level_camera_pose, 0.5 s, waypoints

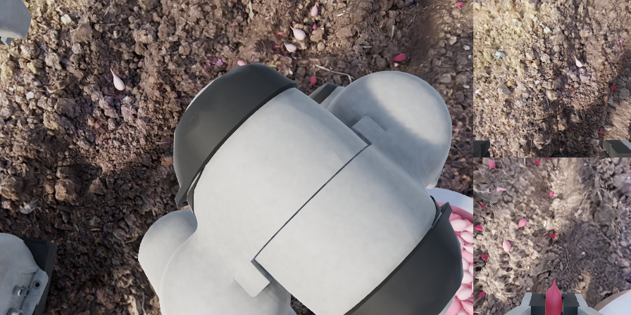R 231 953 246, 1 100 1, 94 -1 -35, 11. L -382 742 389, 0 100 -2, 99 0 -14, 78. Camera 1161, 0 96 26, 100 0 0
R558738311501600501594499465011 L405685347500600498599500486078

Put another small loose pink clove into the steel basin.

R575737290500600500587500451006
